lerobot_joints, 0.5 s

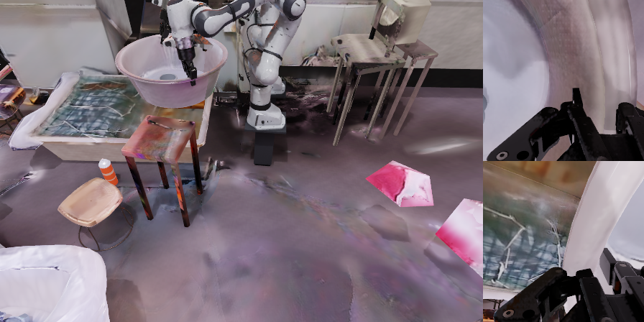R joints 30 -7 -16 -121 13 134 -25, 575 -10 679, 27 27 -92, -51 85 10, 19. L joints 22 -30 10 -135 7 102 -8, 313 404 677, -8 0 -100, -56 83 4, 28. Camera -31 1610 1371, 7 -71 -70, -99 -10 1
{"right_j1.pos": 29.9, "right_j2.pos": -7.0, "right_j3.pos": -15.8, "right_j4.pos": -121.1, "right_j5.pos": 12.6, "right_j6.pos": 133.7, "right_j7.pos": -25.0, "right_grip.pos": 22, "left_j1.pos": 21.5, "left_j2.pos": -29.5, "left_j3.pos": 10.0, "left_j4.pos": -134.9, "left_j5.pos": 6.6, "left_j6.pos": 102.0, "left_j7.pos": -7.8, "left_grip.pos": 32}

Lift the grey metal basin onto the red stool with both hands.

{"right_j1.pos": 33.7, "right_j2.pos": 0.1, "right_j3.pos": -9.6, "right_j4.pos": -104.5, "right_j5.pos": 9.0, "right_j6.pos": 125.4, "right_j7.pos": -11.6, "right_grip.pos": 0, "left_j1.pos": 22.7, "left_j2.pos": -15.3, "left_j3.pos": 18.8, "left_j4.pos": -112.7, "left_j5.pos": 7.2, "left_j6.pos": 94.6, "left_j7.pos": 3.8, "left_grip.pos": 0}
